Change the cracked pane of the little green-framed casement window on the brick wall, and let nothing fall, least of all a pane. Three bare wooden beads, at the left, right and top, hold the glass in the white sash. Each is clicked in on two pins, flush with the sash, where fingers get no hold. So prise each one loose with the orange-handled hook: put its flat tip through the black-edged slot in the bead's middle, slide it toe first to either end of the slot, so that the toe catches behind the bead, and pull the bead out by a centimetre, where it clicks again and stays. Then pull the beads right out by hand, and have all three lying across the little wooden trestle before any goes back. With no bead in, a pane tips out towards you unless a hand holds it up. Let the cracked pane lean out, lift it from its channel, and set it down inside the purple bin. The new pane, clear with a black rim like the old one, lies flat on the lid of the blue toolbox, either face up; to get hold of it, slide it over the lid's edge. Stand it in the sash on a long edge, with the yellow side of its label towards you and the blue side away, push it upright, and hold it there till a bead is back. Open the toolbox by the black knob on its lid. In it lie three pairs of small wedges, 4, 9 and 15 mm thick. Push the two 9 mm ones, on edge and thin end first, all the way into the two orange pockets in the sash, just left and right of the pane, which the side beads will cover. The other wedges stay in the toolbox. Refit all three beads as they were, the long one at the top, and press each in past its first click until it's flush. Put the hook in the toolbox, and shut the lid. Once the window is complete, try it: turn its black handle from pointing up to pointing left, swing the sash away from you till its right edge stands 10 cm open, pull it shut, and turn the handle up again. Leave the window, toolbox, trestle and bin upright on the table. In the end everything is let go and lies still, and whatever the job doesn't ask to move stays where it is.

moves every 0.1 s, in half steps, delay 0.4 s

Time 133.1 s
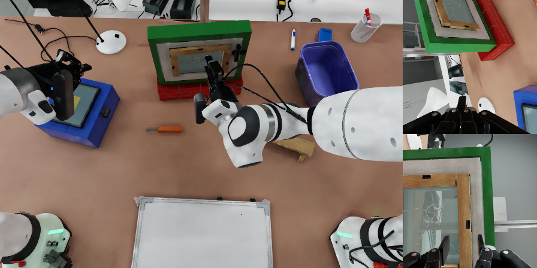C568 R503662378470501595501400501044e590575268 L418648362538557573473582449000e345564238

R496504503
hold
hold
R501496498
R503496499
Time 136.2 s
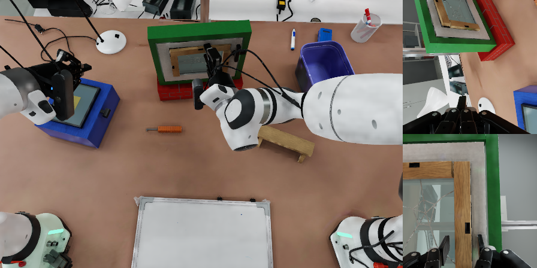C568 R503663390471501596500400501044e587579274 L418648362538557573474582449000e345564238

hold
hold
hold
R502500501500500500460
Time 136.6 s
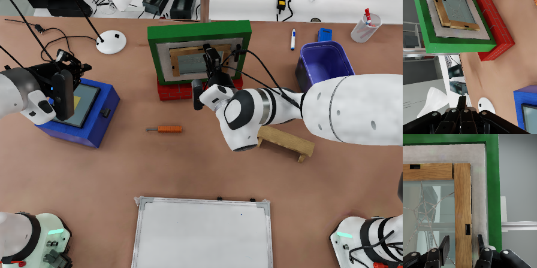C568 R502663389470501595500400501044e587579273 L418648362538557573473582449000e345564238

R502500501500500500460
R503500499500500500460
R501500498500500500472
R501500498500500500476
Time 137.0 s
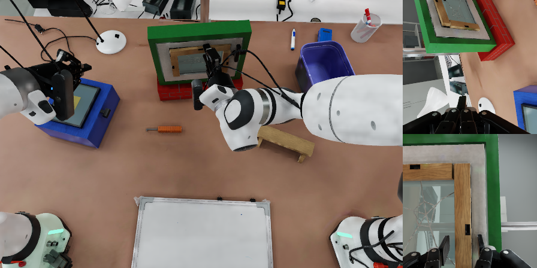C568 R502663390470501595500400501043e587579273 L418648362538557573473582449000e345564238

R501500498500500500476
R501500498500500500476
hold
hold
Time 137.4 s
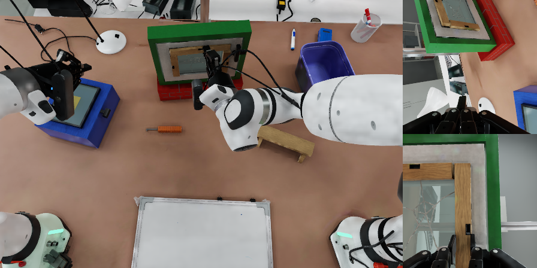C568 R502663390470501595500400501024e587579273 L418648362538557573473582449000e345564238

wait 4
R502500483
R504500466
R504500451
R505500436
R510498413
R515498394498502504490
R515496411
R532478418492514512490
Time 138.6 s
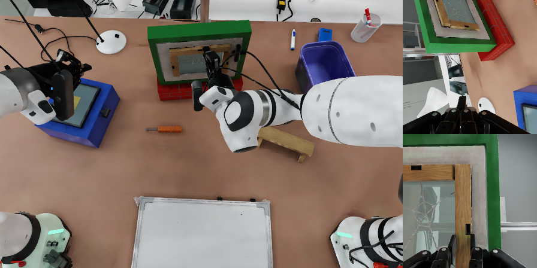C568 R502663387470500595499400500024e587578272 L418648362538557573473582449000e345564238

R548464426485524521490
R558452433481534529490
R562446435478536531490
R563446440477538533490
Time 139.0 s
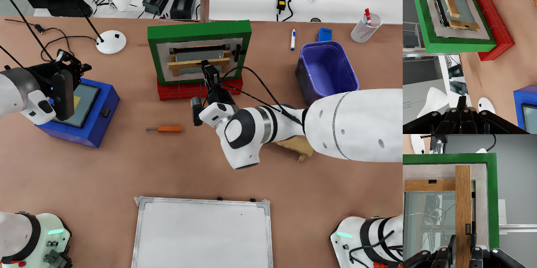C568 R501665374469501595500400502024e589575268 L418648362538557573473582449000e345564238

R565448445477538533490
R563450449477540533490
R563454449475540532490
R560456447475538532490
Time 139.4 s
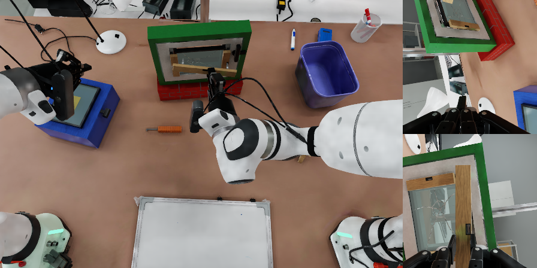C568 R507661365484509598516402512024e594571263 L418648362538557573473582449000e345564238

R560458447475538532490
R560462447476538530490
R560466447475538532490
R557472448475538532490
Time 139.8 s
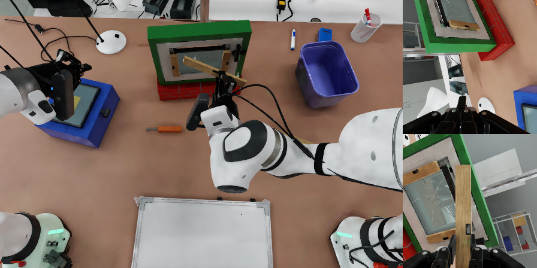C568 R514656359501521598536409519024e601567259 L418648362538557573473582449000e345564238

R556478450475538532490
R554486451474538534490
R553492452476540535490
R550500453476540535490
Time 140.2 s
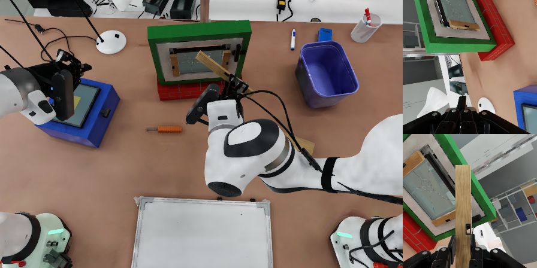C568 R521652352514534593554419522024e607565256 L418648362538557573473582449000e345564238

R549506455476540535490
R549518460475540537490
R549526464475542537490
R552540468475542537490
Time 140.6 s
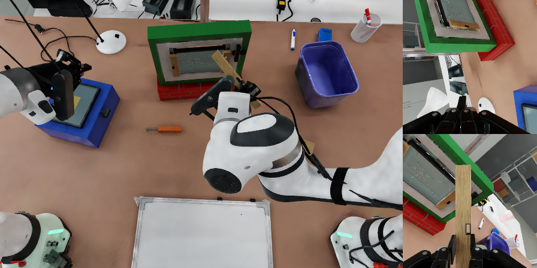C568 R528652346524549584570431521024e612563254 L418648362538557573473582449000e345564238

R551554469475540537490
R549568473474540539490
R548578475473538540490
R546582476473538540490
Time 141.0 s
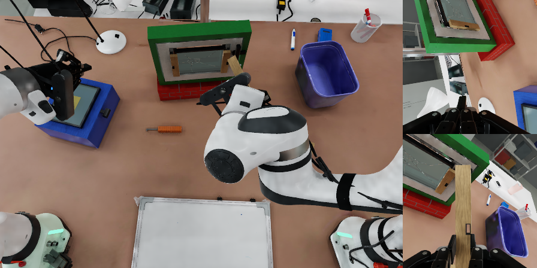C568 R534656341530563572583446513024e615562253 L418648362538557573473582449000e345564238

R546584476474538539490
R535556479481530529490
R533556478481530529490
R529560477479532532490
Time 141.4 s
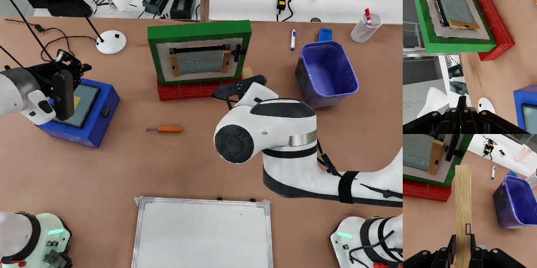C568 R540668338530576557592462503024e617562254 L418648362538557573473582449000e345564238

R523546480482526527490
R529554483481528529490
R529560481479532532490
R522546482485528526490
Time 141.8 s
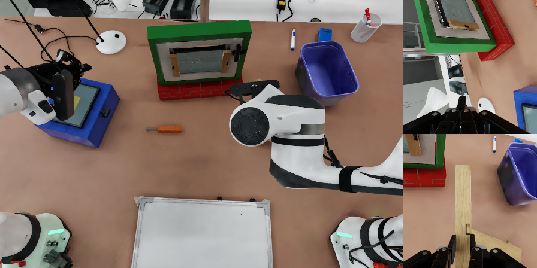C568 R545679335527585545596474492024e618562255 L418648362538557573473582449000e345564238

R526550484483528525490
R521548484483528525490
R519548485483526525490
R515536492488520519490
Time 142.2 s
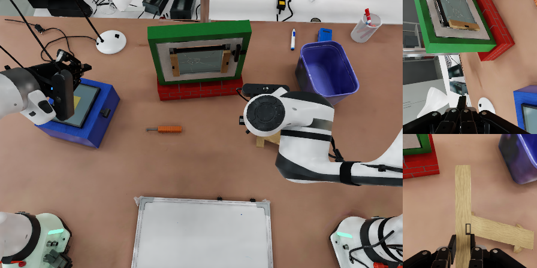C568 R549688334521592534597484482024e619562257 L418648362538557573473582449000e345564238

R512532495490518515490
R506528496490516515490
R504528497491516513490
R504526500491512513490
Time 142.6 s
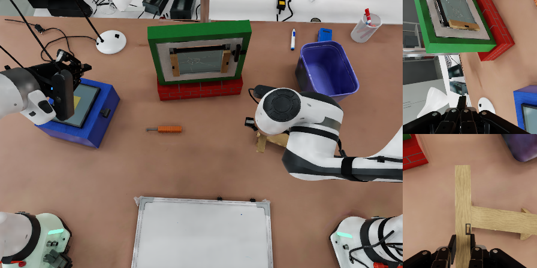C568 R553695331515596525596492472024e620562258 L418648362538557573473582449000e345564238

R506524501492510512490
R506522501493510510490
R506520501493510510490
R504520502493510510490
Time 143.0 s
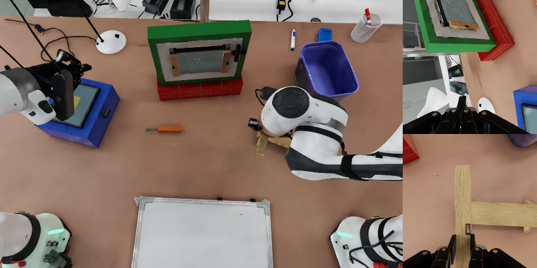C568 R554699330512597521594496466024e619562259 L418648362538557573473582449000e345564238

R503514504496508509490
R500510504496504507490
R499504506497504505490
R497502505497502505490
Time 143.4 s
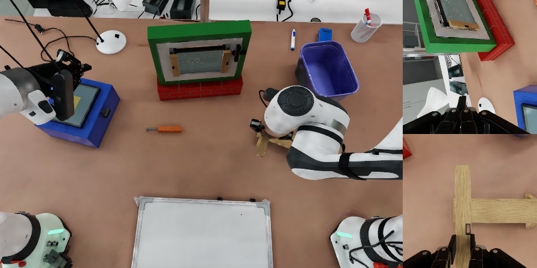C568 R555702329509598517593498463024e619563259 L418648362538557573473582449000e345564238

R497500505
R497500505
R499500506
hold
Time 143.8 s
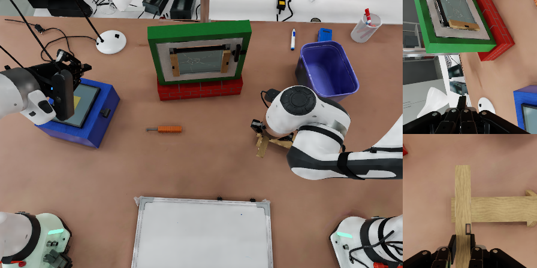C568 R556703329508598517592499461024e618563260 L418648362538557573473582449000e345564238

hold
hold
R497502496
R497502496
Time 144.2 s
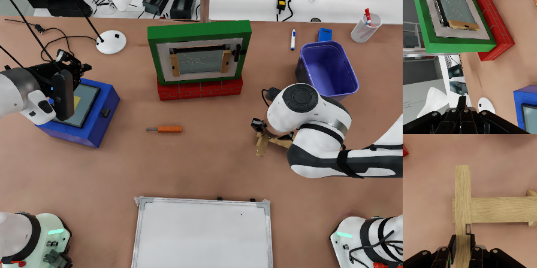C568 R556703330506599516592501461024e618563260 L418648362538557573473582449000e345564238

hold
hold
hold
hold
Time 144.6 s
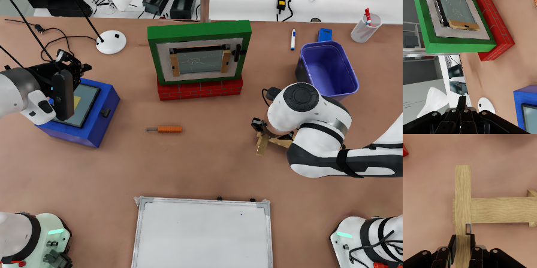C568 R555703330506599516592501461024e618563260 L418648362538557573473582449000e345564238

R506518510508502497490
R513536520514502494490
R513538518515502492490
R513544518513502493490
R509540518507500495490
R507536521506500496490
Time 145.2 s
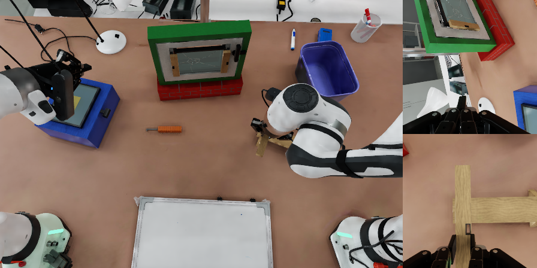C568 R556705331506598518592501461024e617563261 L418648362538557573473582449000e345564238

R508530524
R505518522505500498490
R505512522
R502510523
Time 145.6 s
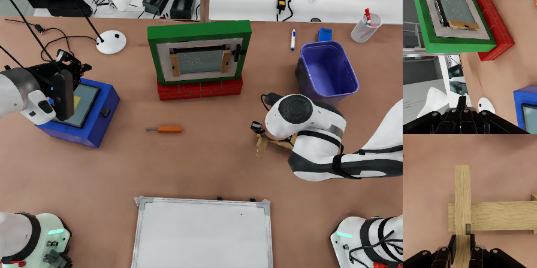C568 R557711332509597521592500461024e613565264 L418648362538557573473582449000e345564238

R502510523505500498490
R504512524505500498490
R504514524505500498490
R505512522506500496490
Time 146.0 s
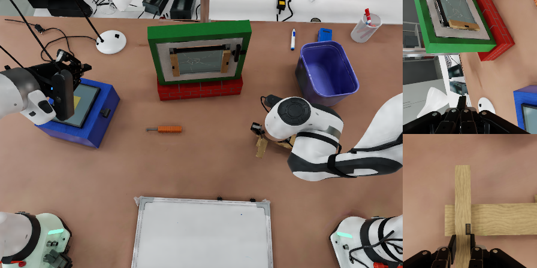C568 R558715333508597521592500461024e610566266 L418648362538557573473582449000e345564238

R504508520506500496490
R502502519
R501502516
R501502516
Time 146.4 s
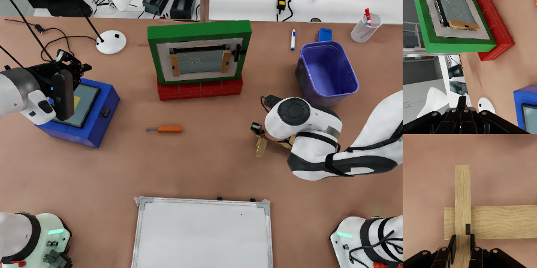C568 R558717334508597521592501461024e608566267 L418648362538557573473582449000e345564238

R501502516
R502502514
R500502509
hold
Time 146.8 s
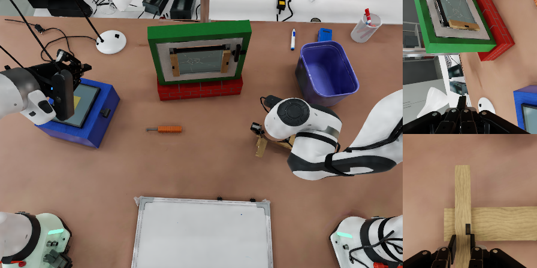C568 R558717334508597522592501461024e608567267 L418648362538557573473582449000e345564238

hold
R499502497
R499502497
R499502497498500499521
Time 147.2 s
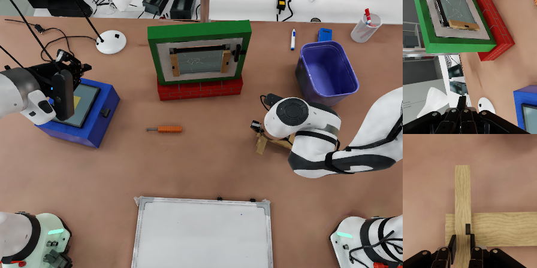C568 R559717336509597524592501461024e607567268 L418648362538557573473582449000e345564238

R499502497498500499521
R499502497498500499521
R499502497498500499514
R497498496
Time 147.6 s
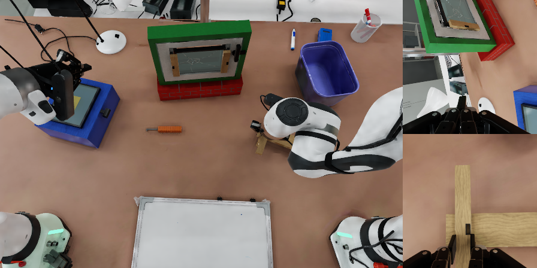C568 R559717336509597524592501461024e607567268 L418648362538557573473582449000e345564238

R497494496
R498492495
R498492495
R499494493
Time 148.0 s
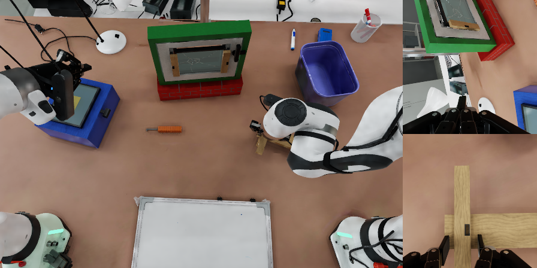C568 R559718337510597523592500461044e606568268 L418648362538557573473582449000e345564238

R501494494
R502494496
R504494497
R504494497
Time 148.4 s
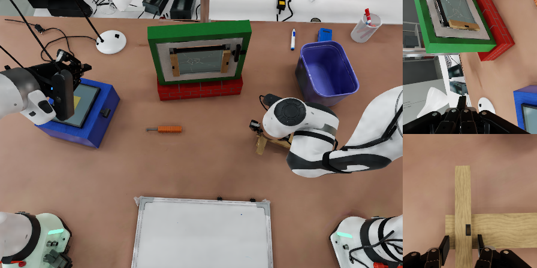C568 R558718336510597523592500460044e606568268 L418648362538557573473582449000e345564238

R504494497
R504464496
R504436496
R476414508509496500500
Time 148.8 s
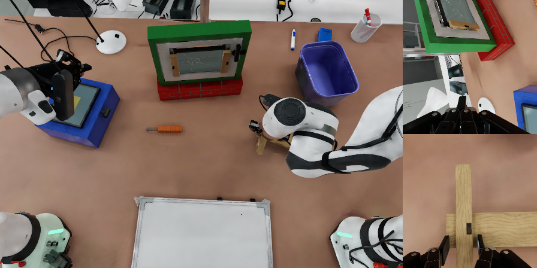C568 R558718336509597523592500461044e606567268 L418648362538557573473582449000e345564238

R448402523516492499500
R425420534523488498500
R415446545530488495500
R411470549532488494500
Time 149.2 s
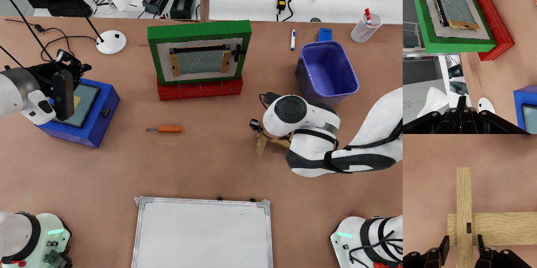C568 R558712336510597523592500461044e609566266 L418648362538557573473582449000e345564238

R428492542525492495500
R425500548523492494500
R420504554526492493500
R410500560530490493500
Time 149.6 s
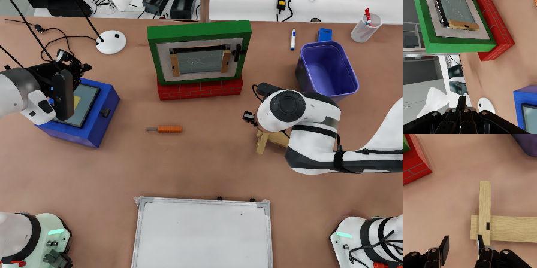C568 R547699340508593535595504468044e613564262 L418648362538557573473582449000e345564238

R421504552525492495500
R417504550525490495500
R415504554528490494500
R408498559530488495500
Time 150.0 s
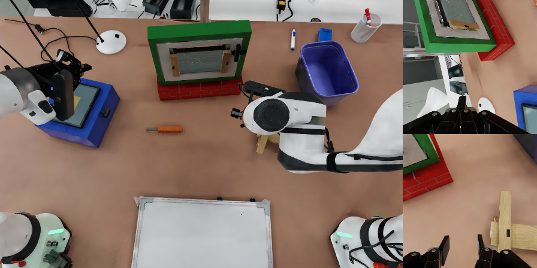C568 R537695345507589545596505474044e609565263 L418648362538557573473582449000e345564238

R420504549525492495500
R415504549527490495500
R412504552529490496500
R404500557531488495500
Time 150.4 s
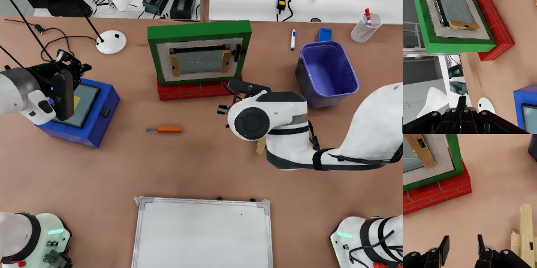C568 R527693350506583555598506480044e602568264 L418648362538557573473582449000e345564238

R418506548526490497500
R414506551527490495500
R411504554529488496500
R403500557531486495500
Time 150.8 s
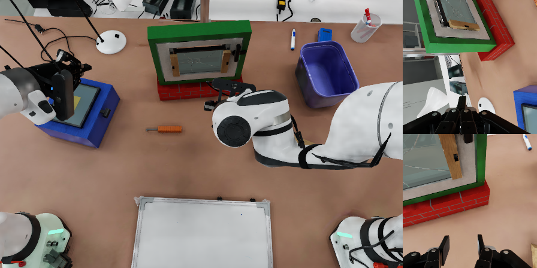C568 R516689355505576565599506486044e595571265 L418648362538557573473582449000e345564238

R417506550526488497500
R414506551527488495500
R411506554529488496500
R404502555531486495500
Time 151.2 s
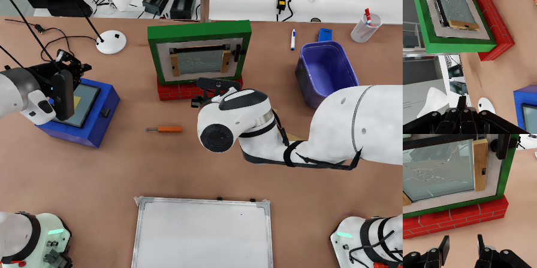C568 R505686360502568573600505492044e589575266 L418648362538557573473582449000e345564238

R413506548528488498500
R420510545526488497500
R429512540523488498500
R435512537521490499500
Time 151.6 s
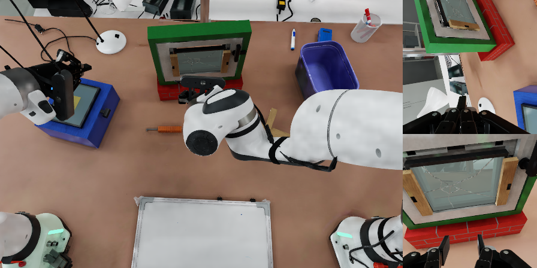C568 R495683366499560580600503498044e582579267 L418648362538557573473582449000e345564238

R443514534521490499500
R450514529518492500500
R456516525516492499500
R460518522513494500500
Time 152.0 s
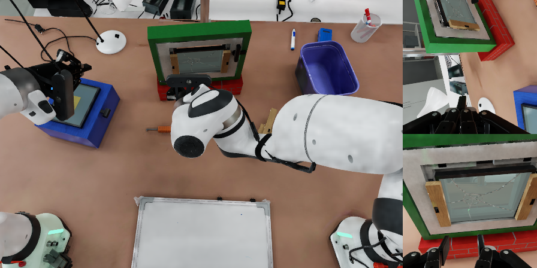C568 R486681370496553585600502503044e577584267 L418648362538557573473582449000e345564238

R462518519513494500500
R463520520513492500500
R464520518513492500500
R469522518512494499500
